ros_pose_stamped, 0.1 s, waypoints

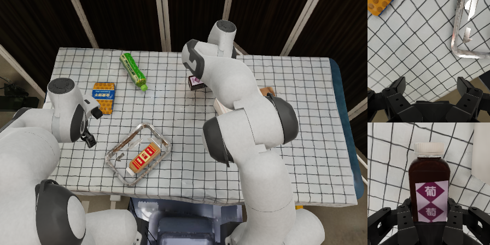R 658 -63 92, -3 17 -99, -95 -31 -2, 46. L 336 395 163, -12 14 -98, -63 -77 -3, 83. Camera 5 -9 1133, 39 2 -92, 5 -100 -1
right_pose: {position: {x: 0.6582, y: -0.0628, z: 0.0924}, orientation: {x: -0.806, y: 0.585, z: 0.061, w: 0.058}}
right_gripper: {position: 0.0457}
left_pose: {position: {x: 0.3356, y: 0.3955, z: 0.1634}, orientation: {x: -0.938, y: 0.335, z: 0.082, w: 0.045}}
left_gripper: {position: 0.0829}

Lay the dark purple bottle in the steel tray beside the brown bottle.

right_pose: {position: {x: 0.6478, y: -0.0708, z: 0.1079}, orientation: {x: -0.806, y: 0.587, z: 0.057, w: 0.042}}
right_gripper: {position: 0.0057}
left_pose: {position: {x: 0.3401, y: 0.4322, z: 0.1720}, orientation: {x: -0.929, y: 0.356, z: 0.095, w: 0.035}}
left_gripper: {position: 0.0848}
